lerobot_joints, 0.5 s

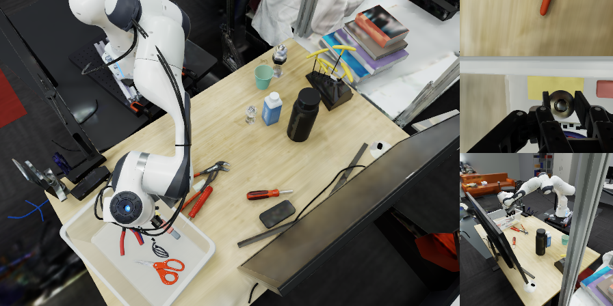R joints 1 60 -50 -84 40 106 34, 506 -376 67, -28 12 -95, 96 0 -28, 32. Camera 900 -415 1029, -31 34 -89, 75 67 0
{"j1.pos": 1.5, "j2.pos": 60.2, "j3.pos": -50.3, "j4.pos": -83.8, "j5.pos": 40.1, "j6.pos": 106.1, "j7.pos": 33.9, "grip.pos": 36}

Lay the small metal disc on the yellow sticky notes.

{"j1.pos": 2.5, "j2.pos": 60.3, "j3.pos": -49.6, "j4.pos": -87.2, "j5.pos": 41.2, "j6.pos": 109.8, "j7.pos": 33.2, "grip.pos": 0}
